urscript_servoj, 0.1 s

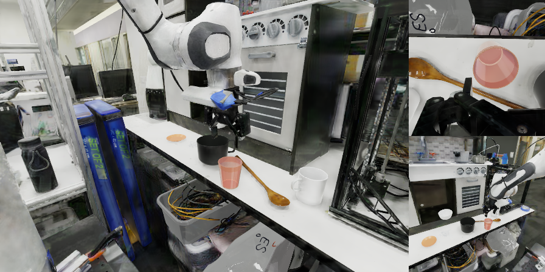R joints 3 -2 -4 -139 4 142 -2, 507 3 152, 10 3 -99, 5 100 4, 88. Camera 63 -335 384, 67 65 -35, 69 -73 -3
servoj([0.0606, -0.0300, -0.0644, -2.4304, 0.0634, 2.4870, -0.0291])
rq_move(0)

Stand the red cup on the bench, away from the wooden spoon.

servoj([0.0674, 0.0345, -0.0590, -2.4791, 0.0044, 2.6571, -0.0172])
